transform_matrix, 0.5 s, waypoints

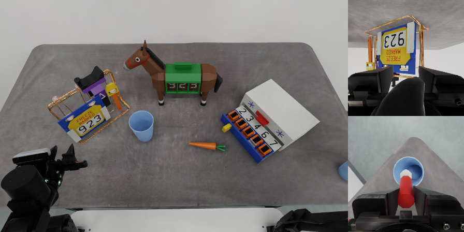R 183 -548 215, 0 -37 -93, -69 67 -27, 22. L 228 328 139, 91 11 -41, -12 99 -1, 43. Camera -5 8 695, 52 -1 -85, -1 -100 0
right matrix: -0.721 -0.693 0.003 0.183 -0.645 0.668 -0.371 -0.548 0.256 -0.269 -0.929 0.215; gripper: 0.022
left matrix: -0.403 -0.122 0.907 0.228 -0.056 0.992 0.109 0.328 -0.913 -0.006 -0.407 0.139; gripper: 0.043

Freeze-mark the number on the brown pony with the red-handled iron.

right matrix: -0.723 -0.691 0.005 0.182 -0.662 0.690 -0.293 -0.564 0.199 -0.215 -0.956 0.181; gripper: 0.000
left matrix: -0.400 -0.119 0.909 0.228 -0.055 0.993 0.105 0.328 -0.915 -0.008 -0.404 0.139; gripper: 0.042
